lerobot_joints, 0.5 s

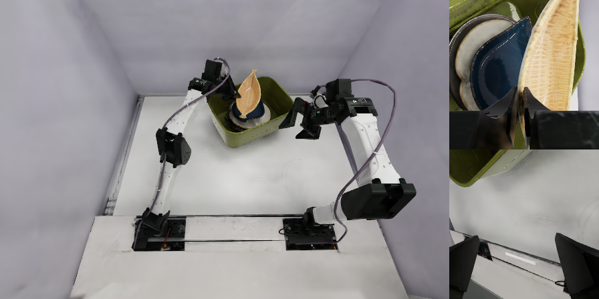R joints 0 85 91 -66 -28 21, 317 -216 257, 43 47 -77, -10 -82 -56, 93. L joints -23 143 152 -44 20 -38, 549 -22 212, 56 -63 -55, -16 -73 67, 7. Camera -107 43 854, 49 0 -87, -1 -100 0
{"right_j1.pos": -0.3, "right_j2.pos": 84.9, "right_j3.pos": 90.6, "right_j4.pos": -65.9, "right_j5.pos": -28.2, "right_j6.pos": 20.7, "right_grip.pos": 99, "left_j1.pos": -22.9, "left_j2.pos": 143.3, "left_j3.pos": 152.0, "left_j4.pos": -43.9, "left_j5.pos": 20.1, "left_j6.pos": -38.5, "left_grip.pos": 8}

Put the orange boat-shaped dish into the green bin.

{"right_j1.pos": -0.3, "right_j2.pos": 84.9, "right_j3.pos": 90.6, "right_j4.pos": -65.9, "right_j5.pos": -28.2, "right_j6.pos": 20.7, "right_grip.pos": 100, "left_j1.pos": -23.0, "left_j2.pos": 146.6, "left_j3.pos": 146.9, "left_j4.pos": -37.7, "left_j5.pos": 23.1, "left_j6.pos": -34.9, "left_grip.pos": 0}
